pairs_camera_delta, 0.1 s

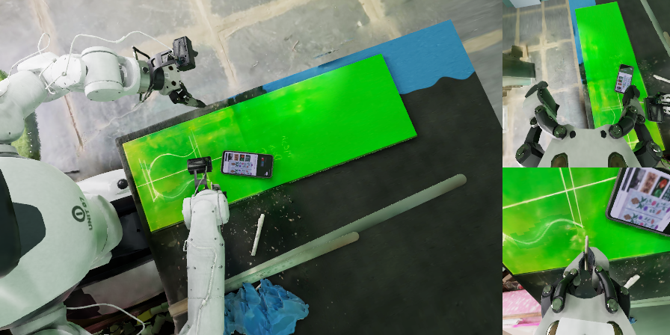R -119 79 1113, -5 -12 99, 99 -16 3, 5. L -129 -222 929, 79 -9 60, 21 97 -14, 120. Camera 1162, 1 -14 -99

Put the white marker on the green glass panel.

R: position x=+2 y=-1 z=-2 rotation rx=+0.0 ry=+0.3 rz=+0.2 grip=-5
